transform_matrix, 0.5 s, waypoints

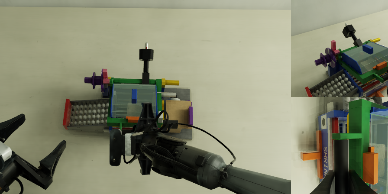R 234 -5 129, 47 25 -85, 88 -1 48, 14. L 181 190 275, 81 -48 -32, -51 -86 -1, 99. Camera 3 2 849, 42 -3 -91, 0 -100 4
right matrix: -0.114 0.877 0.467 0.234 0.969 -0.007 0.249 -0.005 0.221 0.481 -0.848 0.129; gripper: 0.014
left matrix: 0.274 -0.513 0.814 0.181 -0.170 -0.859 -0.484 0.190 0.947 -0.006 -0.322 0.275; gripper: 0.099

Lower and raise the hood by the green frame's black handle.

right matrix: -0.102 0.899 0.426 0.231 0.967 -0.010 0.254 -0.005 0.232 0.438 -0.868 0.093; gripper: 0.011
left matrix: 0.273 -0.513 0.814 0.181 -0.170 -0.859 -0.484 0.190 0.947 -0.006 -0.322 0.275; gripper: 0.100
